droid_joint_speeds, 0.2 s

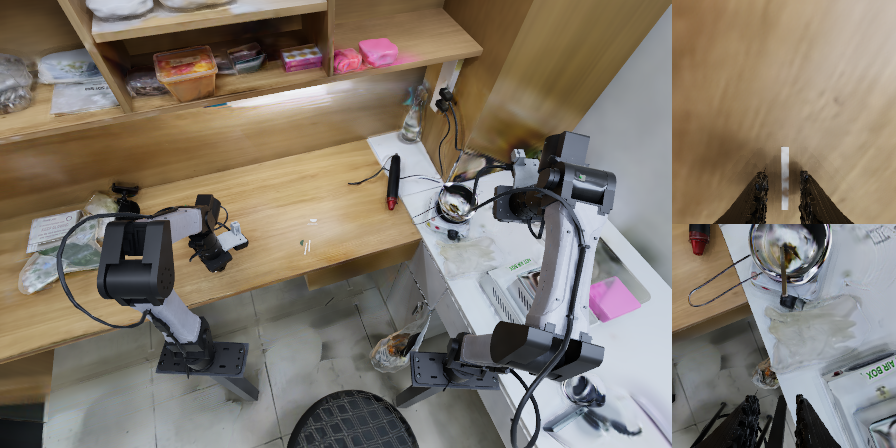R joints -14 77 99 -85 -7 -11, 271 -355 322, 46 1 -89, -2 -100 -3, 20. L joints 4 94 48 -43 -1 48, 252 328 15, 0 1 -100, -71 -71 -1, 19. Camera -176 -2 917, 55 0 -84, 4 -100 3

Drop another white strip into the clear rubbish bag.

[0.00, 0.00, 0.00, 0.00, 0.00, 0.00, 0.79, -0.01, 0.09, 0.00, 0.00, -0.01, -0.01, 0.81]
